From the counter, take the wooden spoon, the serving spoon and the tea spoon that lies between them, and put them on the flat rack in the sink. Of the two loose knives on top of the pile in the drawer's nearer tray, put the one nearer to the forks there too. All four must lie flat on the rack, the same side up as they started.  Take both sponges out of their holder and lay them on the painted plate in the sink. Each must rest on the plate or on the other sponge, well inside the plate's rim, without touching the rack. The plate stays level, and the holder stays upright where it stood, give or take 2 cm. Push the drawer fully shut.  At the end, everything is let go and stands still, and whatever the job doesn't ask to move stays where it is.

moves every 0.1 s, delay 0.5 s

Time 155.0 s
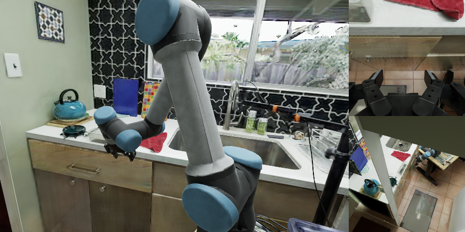C516 R447614439511587549598500478077

hold
hold
hold
hold
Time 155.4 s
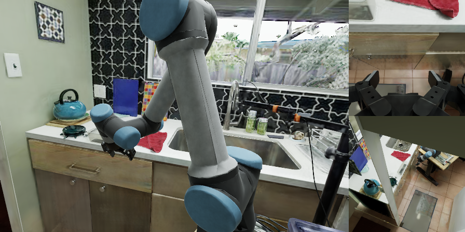C516 R447612436511586549598500478085

hold
hold
hold
hold
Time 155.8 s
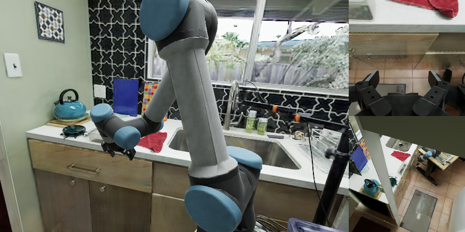C516 R447611436511586549598500478085

hold
hold
hold
hold
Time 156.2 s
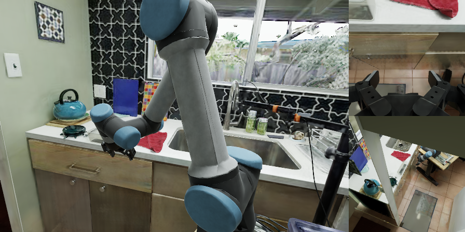C516 R447611435511586549598500478085

hold
hold
hold
hold
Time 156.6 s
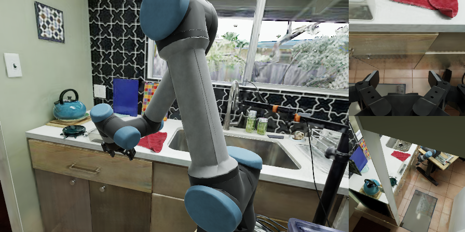C516 R447611435511586549598500478085

done
